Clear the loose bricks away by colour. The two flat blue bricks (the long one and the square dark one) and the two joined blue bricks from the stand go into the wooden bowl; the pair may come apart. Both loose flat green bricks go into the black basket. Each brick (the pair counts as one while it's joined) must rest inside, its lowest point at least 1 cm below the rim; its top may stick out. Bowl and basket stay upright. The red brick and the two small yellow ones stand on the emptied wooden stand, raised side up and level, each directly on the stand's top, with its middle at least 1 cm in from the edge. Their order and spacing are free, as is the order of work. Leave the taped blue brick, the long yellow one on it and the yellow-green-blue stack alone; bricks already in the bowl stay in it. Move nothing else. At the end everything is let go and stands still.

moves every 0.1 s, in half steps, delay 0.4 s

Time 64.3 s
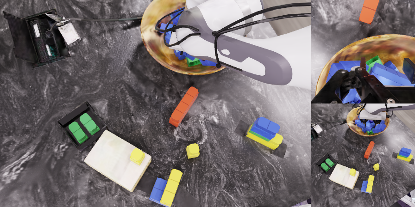C568 R524699363499600498406500534061e590597271

R503542443503516501500
R506534462503510501500
R506528472502506499500
R507516479
R506508481
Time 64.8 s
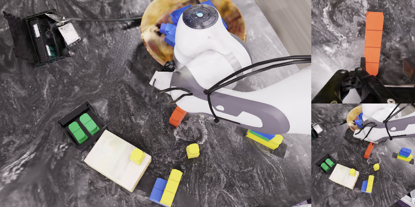C568 R520711344500600499415500553061e591595262

R504502485
R504502485
R504500485
R504500485
R505500487
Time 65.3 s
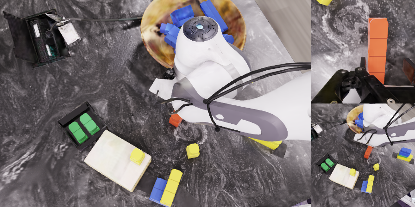C568 R520714342499600499417500556061e591595262

R505498491
R504496496
R504496498
hold
hold
hold
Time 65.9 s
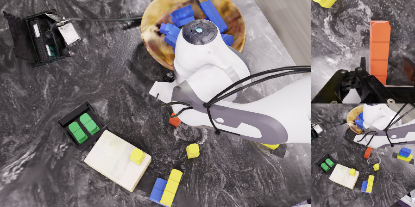C568 R520714341500600499417500555061e591595261

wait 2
R501522502
R501542502
R501556502
R499564503
R498558505
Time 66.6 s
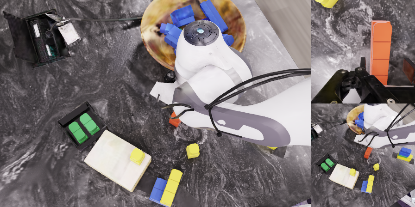C568 R520714340500600500417500555061e591595260

R496550506
R495538507
R495532509
R495524509500498500460
R497522508500498500460
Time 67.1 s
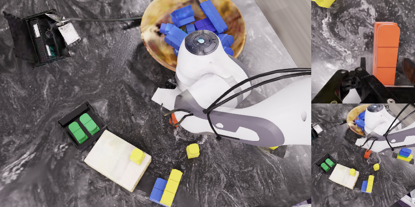C568 R521722340499600500417500555061e590595263

R497516508500498500460
R499514507499498498460
R499510507499498498461
R499510507499498498468
R496482506499498498469
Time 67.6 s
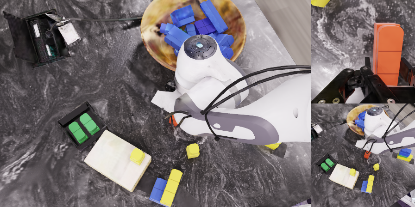C568 R521726340499600500417499555035e589596265

R496456504499496498469
R471416483499476498490
R450378458499454498490
R421358425499428498490
R400354402497412499490
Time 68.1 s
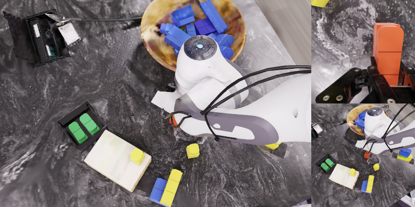C568 R521725340499600500417499555031e589596264

R390364385496400500490
R386376382496394500490
R382388384495390498490
R381396385495386498490
R375408383494384496490
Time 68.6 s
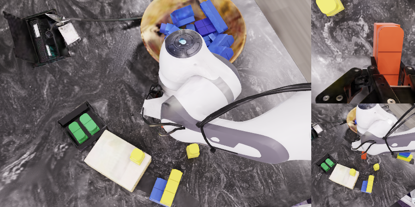C568 R506704328499600502402499519031e592594256

R371420383492382497490
R377456396491390495490
R386488409493400495490
R413546441492424493490
R436588465494444492490
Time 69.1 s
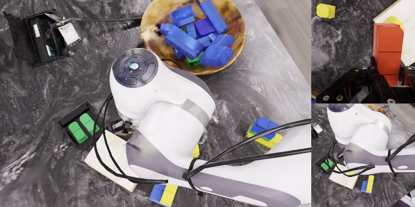C568 R484685305498600504413500451031e591594252

R456606488495464494490
R468608503496476497490
R480590505497486499490
R489572505498490501490
R494548505500492500490
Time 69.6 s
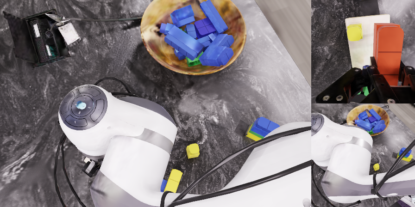C568 R470691291499600501443500418031e583596257

R496534504501492502490
R496524504501494502490
R496520504501494502490
R496514504
R496510504
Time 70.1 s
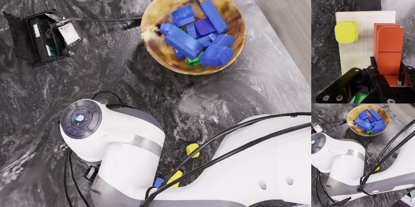C568 R468705291500600499446499416031e577598262

R496506504
R496504504
R494502505
R495502507
R496502504
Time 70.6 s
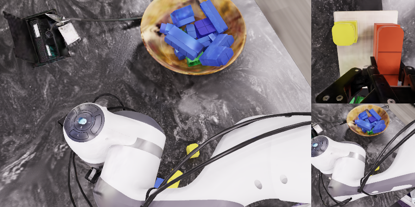C568 R468708291499600499446499416031e577598262

R496502504
R497500504
R497500504
R497498504
R497498504
R497498504
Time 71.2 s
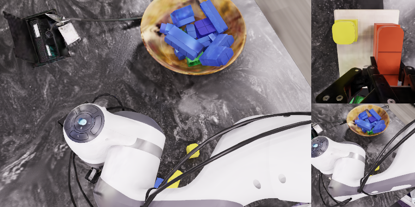C568 R468708291499600500448499414031e577598263

hold
hold
hold
hold
hold
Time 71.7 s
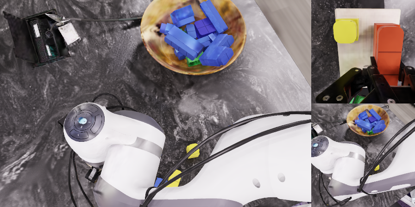C568 R468708292499600500448499414031e576598263

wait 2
R503508496
R504516496
R506522495
R506524495501500497490
R505520497
R504514498
R504508498501502502518
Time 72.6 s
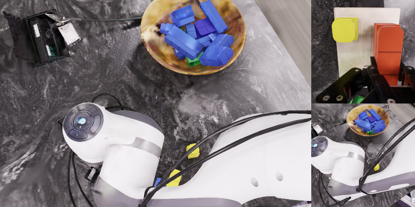C568 R467709291500600499449499414031e576599263

R502506499501504502518
R502506499501504502518
R504504498501504502511
R504484498
R505462497
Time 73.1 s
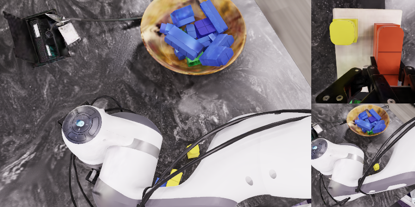C568 R468711291501600499450500414038e575599264

R515414499500500500500
R523368502500496500500
R555342507499486498500
R582336508497476499500
R622380516497462499511
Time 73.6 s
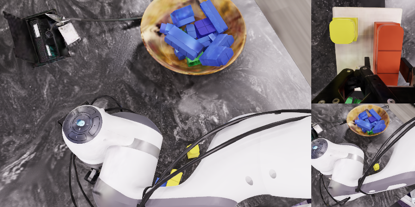C568 R467709292500600500449500414049e577598263

R654428522497452499511
R678494526496444497509
R691544526496440497500
R690580520497442499500
R679600519496444502500
